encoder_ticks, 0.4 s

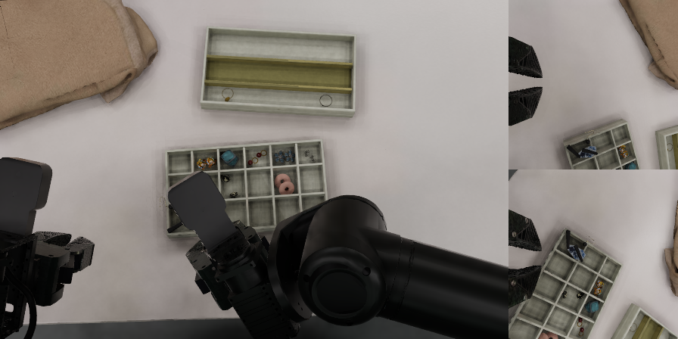R joints -29 -24 72 -105 -83 43 -62, 299 50 71, 37 22 -90, 51 -86 0, 20. L joints -14 69 -53 -123 90 34 45, 301 233 85, 35 -10 -93, -26 -97 0, 13. Camera 157 3 943, 26 -1 -97, -4 -100 0
1715,1778,2871,851,1102,2538,1342,20,1890,2828,1440,651,3076,2434,2561,13

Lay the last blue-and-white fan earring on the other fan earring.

1778,1705,2878,773,1137,2483,1325,41,1890,2828,1440,651,3076,2434,2561,13
